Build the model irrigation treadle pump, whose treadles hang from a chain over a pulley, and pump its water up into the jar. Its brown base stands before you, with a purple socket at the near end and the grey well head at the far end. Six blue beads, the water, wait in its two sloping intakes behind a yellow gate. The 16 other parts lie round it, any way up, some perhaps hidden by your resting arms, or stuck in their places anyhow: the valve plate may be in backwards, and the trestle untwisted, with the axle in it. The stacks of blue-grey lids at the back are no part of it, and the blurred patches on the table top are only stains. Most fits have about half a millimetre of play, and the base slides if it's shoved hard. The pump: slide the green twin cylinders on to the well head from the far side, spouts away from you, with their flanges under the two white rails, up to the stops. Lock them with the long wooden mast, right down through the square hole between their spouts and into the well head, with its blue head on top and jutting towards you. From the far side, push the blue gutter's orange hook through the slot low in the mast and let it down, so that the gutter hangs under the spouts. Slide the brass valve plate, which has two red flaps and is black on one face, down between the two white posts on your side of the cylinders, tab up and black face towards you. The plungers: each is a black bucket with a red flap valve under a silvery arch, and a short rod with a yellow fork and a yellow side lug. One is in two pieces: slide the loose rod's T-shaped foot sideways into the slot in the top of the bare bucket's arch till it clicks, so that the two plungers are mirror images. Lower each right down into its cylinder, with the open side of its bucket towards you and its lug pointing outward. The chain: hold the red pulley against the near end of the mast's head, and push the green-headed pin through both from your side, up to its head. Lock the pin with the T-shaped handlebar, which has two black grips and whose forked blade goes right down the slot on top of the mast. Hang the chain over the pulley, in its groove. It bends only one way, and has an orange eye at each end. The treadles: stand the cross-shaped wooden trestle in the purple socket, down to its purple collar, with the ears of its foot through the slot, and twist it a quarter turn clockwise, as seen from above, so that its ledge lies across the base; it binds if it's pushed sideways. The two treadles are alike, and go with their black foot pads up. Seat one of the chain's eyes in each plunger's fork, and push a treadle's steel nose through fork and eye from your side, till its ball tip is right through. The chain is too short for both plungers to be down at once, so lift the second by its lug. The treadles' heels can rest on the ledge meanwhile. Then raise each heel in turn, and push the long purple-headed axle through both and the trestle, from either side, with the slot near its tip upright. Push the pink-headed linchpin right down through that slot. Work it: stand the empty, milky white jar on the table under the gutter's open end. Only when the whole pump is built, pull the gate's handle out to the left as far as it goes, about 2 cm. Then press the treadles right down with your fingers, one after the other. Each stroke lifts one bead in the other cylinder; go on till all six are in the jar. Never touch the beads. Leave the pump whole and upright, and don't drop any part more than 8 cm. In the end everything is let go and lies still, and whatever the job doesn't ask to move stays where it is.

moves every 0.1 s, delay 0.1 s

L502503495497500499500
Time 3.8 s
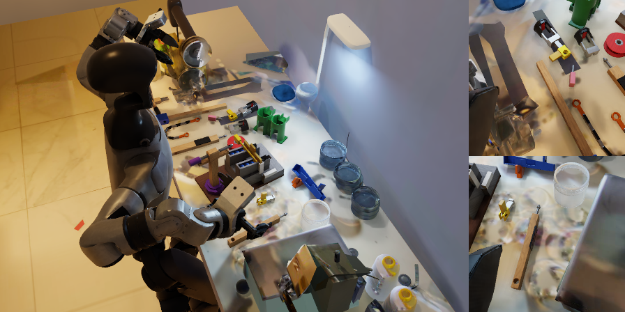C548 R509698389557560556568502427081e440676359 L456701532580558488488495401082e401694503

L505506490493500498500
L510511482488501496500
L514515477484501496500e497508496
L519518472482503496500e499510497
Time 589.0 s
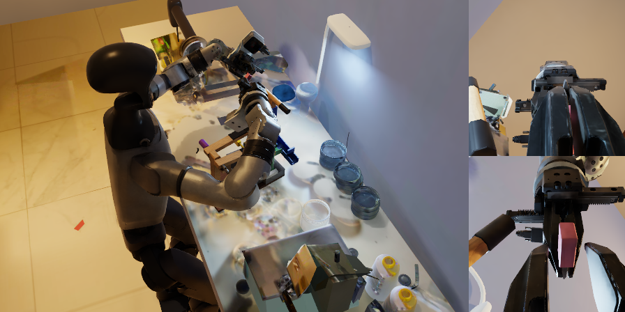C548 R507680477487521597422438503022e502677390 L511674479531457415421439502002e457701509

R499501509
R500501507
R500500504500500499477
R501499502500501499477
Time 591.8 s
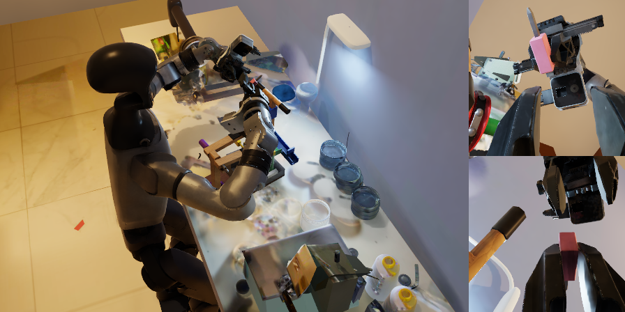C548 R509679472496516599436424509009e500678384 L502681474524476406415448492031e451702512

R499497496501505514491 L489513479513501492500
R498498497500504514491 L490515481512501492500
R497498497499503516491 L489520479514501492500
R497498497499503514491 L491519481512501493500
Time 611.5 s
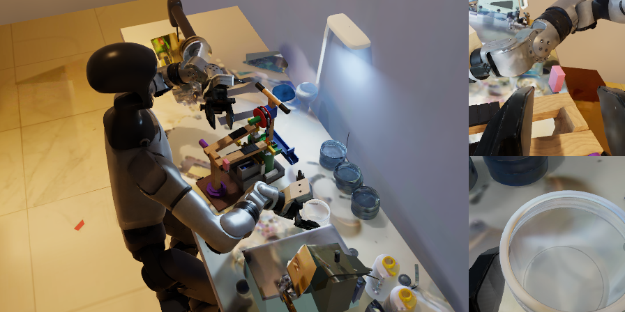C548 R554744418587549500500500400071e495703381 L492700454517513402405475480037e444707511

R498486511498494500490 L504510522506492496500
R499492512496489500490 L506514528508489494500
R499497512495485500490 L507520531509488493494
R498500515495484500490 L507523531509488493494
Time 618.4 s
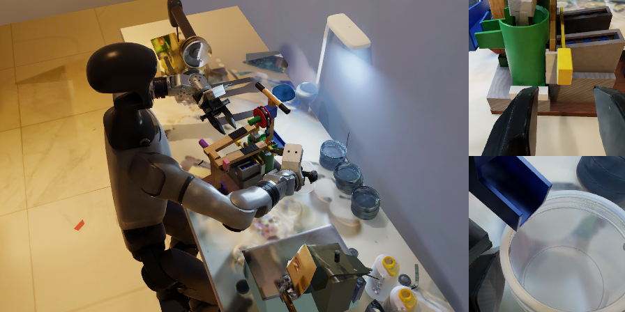C548 R546743453539560569592477468071e502694389 L496730481554531422418500443032e426714508

R501499503504501502490
R500499503504501502490
R501499503504501502490
R500499503504500503490
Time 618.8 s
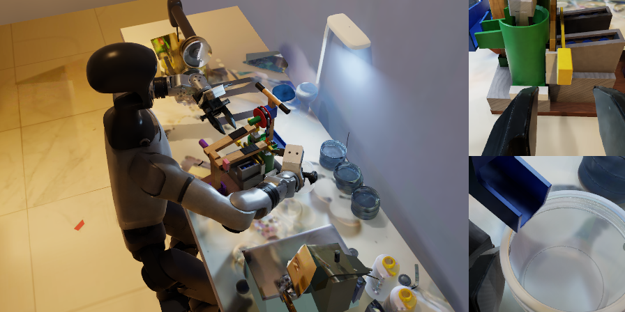C548 R546743454538559571592481466071e502695389 L496730481554531422418500443032e426714508

R500499503504500503490
R500499503504500502490
R500499504504501502490
R500499504504501502490
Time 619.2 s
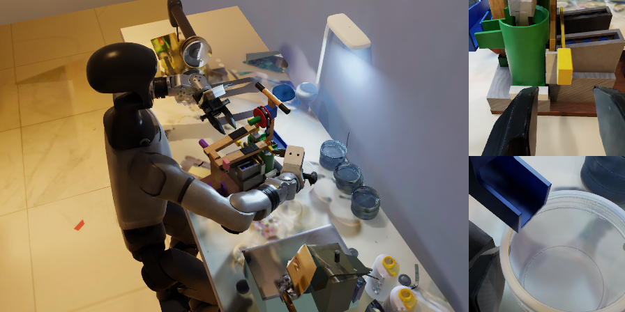C548 R546743454537557573593484466071e501696389 L496730481554531422418500443032e426714508

R500499503504501503490
R501499503504500503490
R501499503504500502490
R501499503504500502490
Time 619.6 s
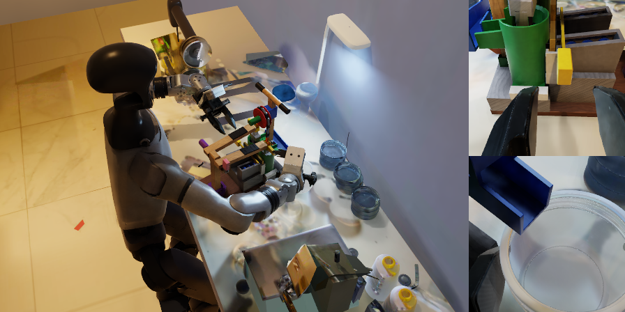C548 R546743455535556575593488465071e501697389 L496730481554531422418500443032e426714508

R501499502504501502490
R501499503504501503490
R500499503504501502490
R500499503504500502490
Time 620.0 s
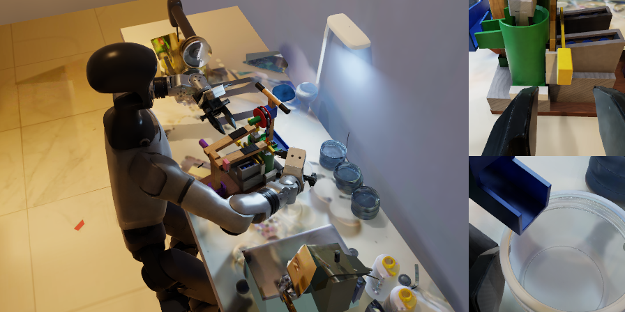C548 R546744455534554577593492465071e501698389 L496730481554531422417500443032e426714508

R500499503504500502490
R501499503504501503490
R501499503504501503490
R501499503504501503490
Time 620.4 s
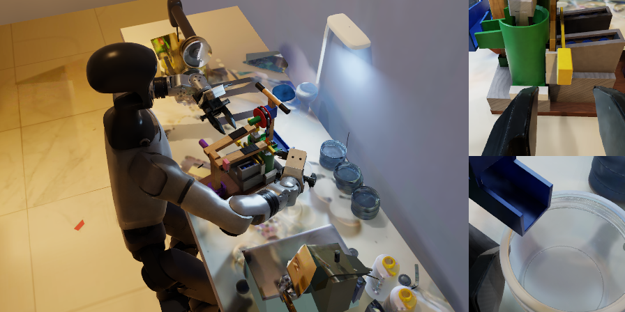C548 R545744455532552579593495465071e501699390 L496730481554531422417500443032e426714508

R501499503504500502490
R501499502504500502490
R501499502503501501490
R501499502
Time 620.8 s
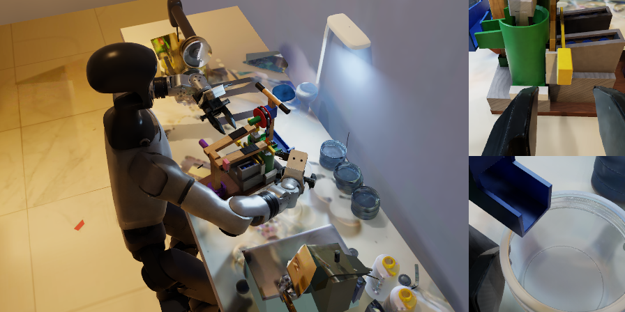C548 R545744456531550581594499465071e500700390 L496730481554531422417500443032e426714508

R501499502
R501499502
R500499502
R500499502
R500499502
hold
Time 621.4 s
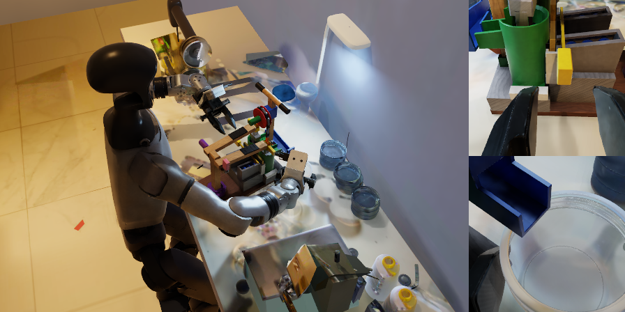C548 R545744456531549581593499465071e500700390 L496730481554531422417500443032e426714508

hold
hold
hold
hold
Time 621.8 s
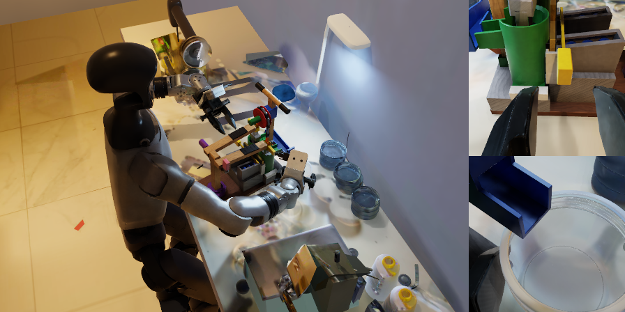C548 R545744456532549581593500464071e500701390 L496730481554531422417500443032e426714508

hold
R501501500
R501501500500500500514
R501500500500500500511
R500500500500500500508
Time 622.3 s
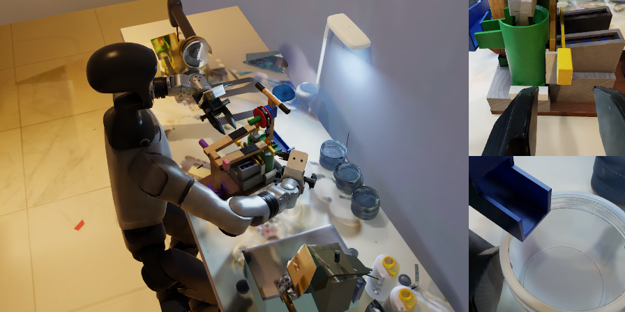C548 R545744456532549581593500464076e500701390 L496730481554531422417500443032e426714508

hold
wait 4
R497496492
R494491484
R490487479
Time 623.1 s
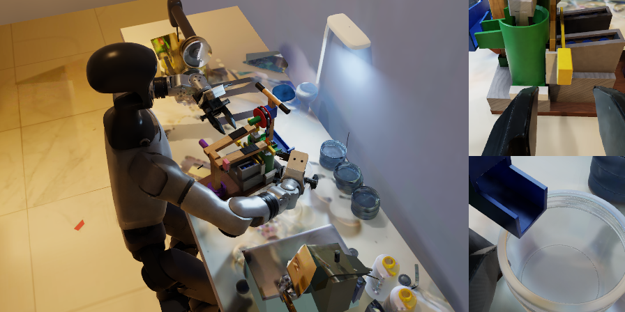C548 R545743454532549581593499464080e500700388 L496730481554531422417500443032e426714508

R488487479
R485484483499497502500
R484481486499496502500
R477473495497491505492
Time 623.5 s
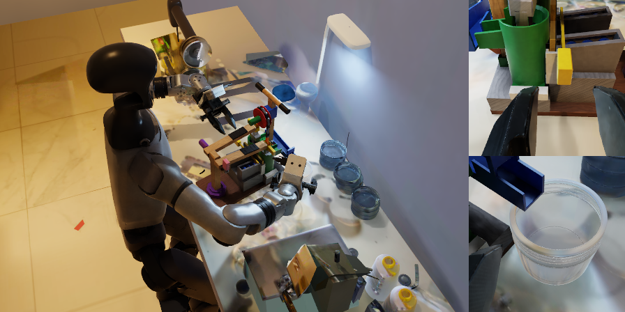C548 R542737446532549581593499464080e497694381 L496730481554531422417500443032e426714508

R472466504496486507492
R467464508494482509463
R464467507492481510467
R463471505491481510460
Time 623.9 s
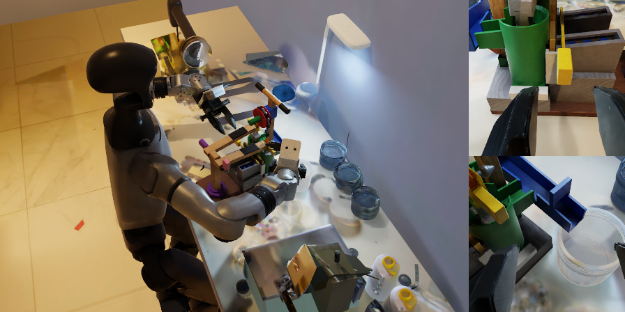C548 R533724448514554583598503481051e497684378 L496730481554531422417500443032e426714508

R463474504491481511465
R464480504491481511469
R466483504491481511484
R472490503493485509500
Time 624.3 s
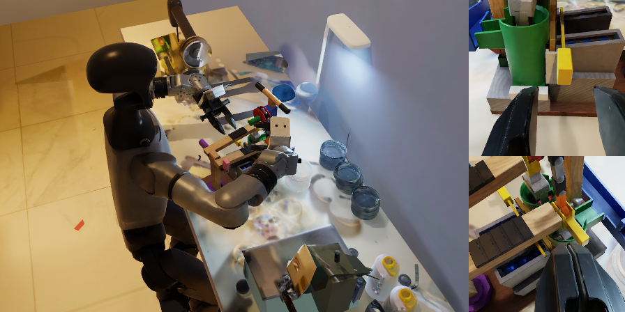C548 R520713451487562577599513506000e497677380 L496730481554531422417500443032e426714508

R482495499494490506500
R488499498495493505500
R491499500496495503500
R495500499497497502500
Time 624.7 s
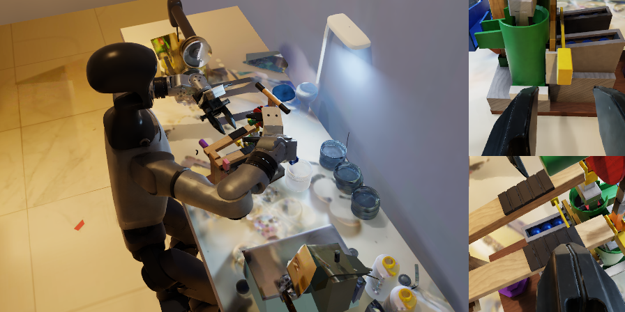C548 R512710452472565571596521519000e499675384 L496730481554531422417500443032e426714508

R495501499497497502500
R494501500497496502500
R493501501497496502500
R494501500498496502500
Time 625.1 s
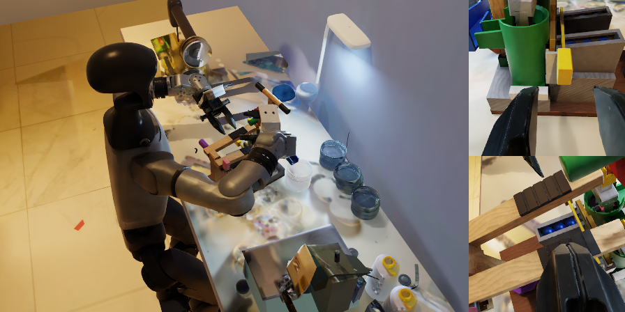C548 R510709452467566567594523524000e499674385 L496730481554531422417500443032e426714508

R497502499498498502500
R500502499
R502502499
R502502499
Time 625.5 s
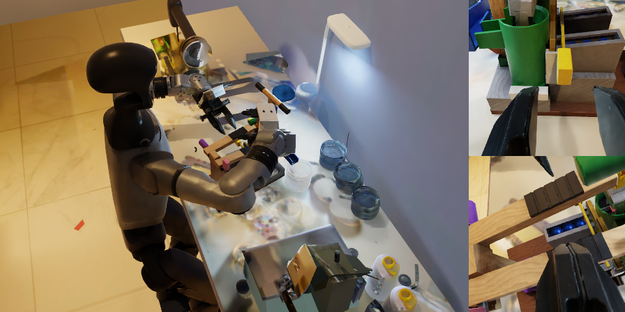C548 R508709452463566566593525527000e500674386 L496730481554531422417500443032e426714508

R502502499
R502501499
R502501499
R502501499
R501501499
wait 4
L505503493500500500495
L508505487500501500495
